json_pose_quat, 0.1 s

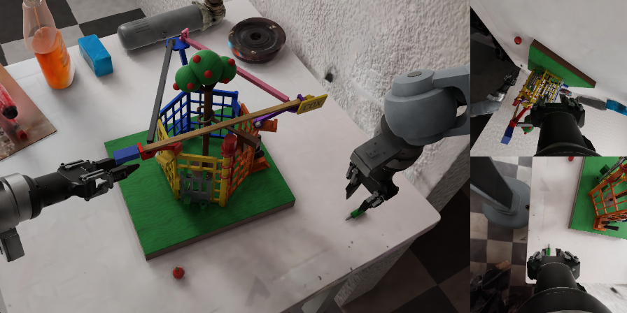R 377 -256 67, 7 1 -100, 97 21 7, 30. L 570 123 116, 26 -91 -32, 82 38 -43, 36. Camera 66 184 845, 51 -28 -81, -38 -92 8
{"right": {"position": [0.377, -0.256, 0.067], "rotation": [0.022, 0.626, 0.779, 0.026], "gripper": 0.030}, "left": {"position": [0.570, 0.123, 0.116], "rotation": [0.370, 0.327, 0.744, -0.449], "gripper": 0.036}}

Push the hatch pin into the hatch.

{"right": {"position": [0.380, -0.265, 0.067], "rotation": [0.020, 0.626, 0.779, 0.012], "gripper": 0.029}, "left": {"gripper": 0.037}}
